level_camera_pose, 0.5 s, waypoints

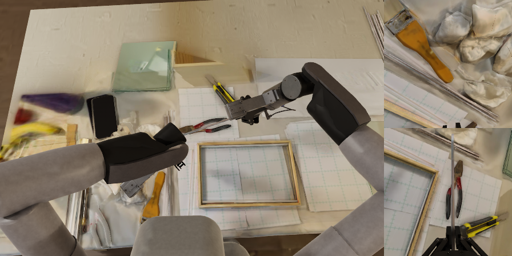R 130 894 476, -47 87 14, -30 -30 91, 5. L -70 933 350, 0 97 25, -67 -19 72, 14. Camera 1038, -1 90 44, 100 1 0
R533724369453587514470470591005 L483733338500597525433481572014

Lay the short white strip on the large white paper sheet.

R566732383450579536530477593000 L479740326503600505412500547014
